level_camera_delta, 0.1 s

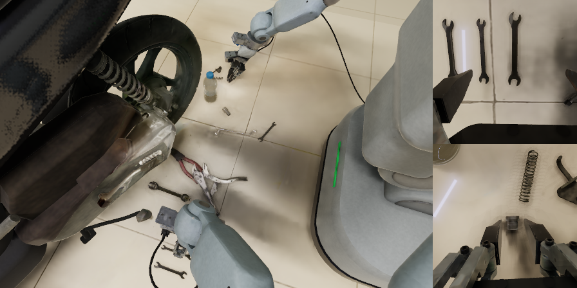R 62 943 836, -39 92 -8, -20 0 98, 27. L -103 864 119, -20 98 6, 31 0 95, 101. Camera 956, 0 89 46, 100 0 0

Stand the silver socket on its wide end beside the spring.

R498500498500499500505 L500500500500500500501
